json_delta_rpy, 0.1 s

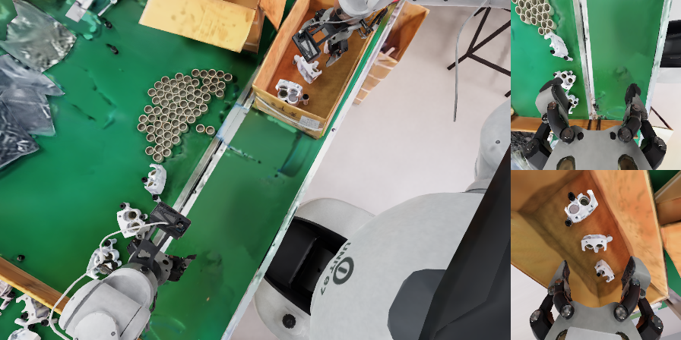R 357 -465 159, 23 18 -96, 90 -42 14, 99. L 384 133 209, 12 -41 -90, -99 0 -13, 100. Camera 239 22 926, 11 -17 -98, -85 -53 0

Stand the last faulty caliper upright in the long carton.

{"right": {"position": {"x": -0.9, "y": 0.5, "z": 16.9}, "rotation": {"roll": 0.0, "pitch": 0.2, "yaw": 0.0}}}
